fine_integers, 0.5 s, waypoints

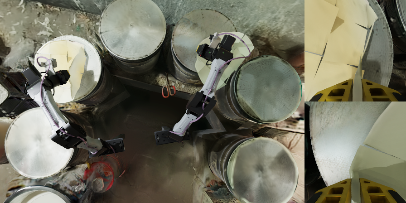R 441 -416 953, 50 29 -81, -38 -77 -51, 9. L 428 303 987, 47 -41 -78, 0 -89 46, 9. Camera 132 -79 2111, 7 -3 -100, -17 -98 2
44108,-41556,95305,-25405,7076,-5880,864,42810,30296,98744,25894,1531,6458,876

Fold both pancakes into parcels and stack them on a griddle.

45550,-44749,95182,-26366,6895,-8146,0,42958,31829,95067,26806,1688,6936,0
